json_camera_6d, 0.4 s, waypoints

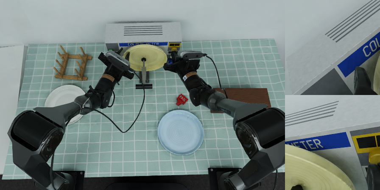R 125 -159 819, -30 -73 62, 93 -7 37, 0. L -71 -161 806, 34 -79 52, 81 52 27, 25. Camera 858, -2 -38 -92
{"right": {"position": [0.125, -0.159, 0.819], "rotation": [0.229, -0.681, -0.696, 0.927, -0.065, 0.368], "gripper": 0.000}, "left": {"position": [-0.071, -0.161, 0.806], "rotation": [0.478, -0.328, -0.814, 0.811, 0.521, 0.266], "gripper": 0.025}}

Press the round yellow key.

{"right": {"position": [0.127, -0.161, 0.825], "rotation": [0.225, -0.686, -0.692, 0.929, -0.064, 0.365], "gripper": 0.000}, "left": {"position": [-0.071, -0.160, 0.806], "rotation": [0.481, -0.328, -0.813, 0.809, 0.524, 0.267], "gripper": 0.026}}
